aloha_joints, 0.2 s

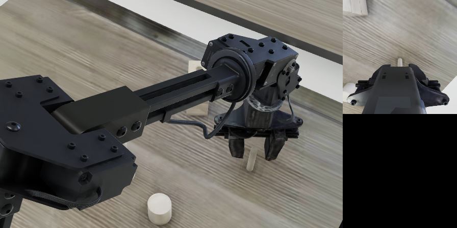R joints -14 30 -7 2 67 -45, 389 -92 54, 0 -1 -100, 50 -87 1, 28. Camera 30 -197 592, 51 32 -80, 54 -84 0
[-0.245, 0.517, -0.124, 0.033, 1.171, -0.783, 0.58]

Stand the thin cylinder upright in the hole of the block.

[-0.248, 0.541, -0.125, 0.040, 1.168, -0.773, 0.50]
